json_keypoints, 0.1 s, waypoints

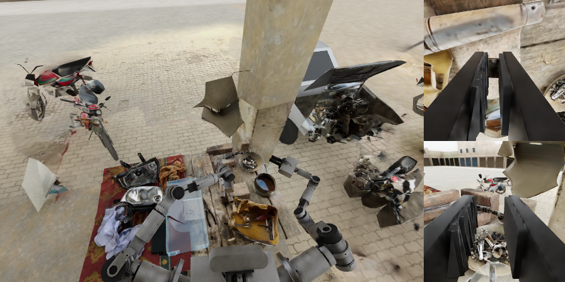R 645 -408 195, 67 74 -5, 75 -67 0, 22. L 487 -90 133, 17 -26 -95, 99 1 17, 8. Camera -122 73 1206, 70 -4 -72, -7 -100 -1
{"right": {"points": [565.4, -497.1, 200.6, 629.7, -393.8, 194.9, 661.0, -421.8, 194.9]}, "left": {"points": [467.1, -59.8, 247.1, 501.0, -90.3, 135.2, 473.1, -90.5, 130.4]}}

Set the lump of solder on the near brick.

{"right": {"points": [566.0, -498.7, 198.1, 629.7, -394.9, 192.2, 661.6, -423.3, 192.2]}, "left": {"points": [452.4, -92.3, 235.9, 487.6, -131.9, 127.5, 463.4, -130.5, 122.0]}}
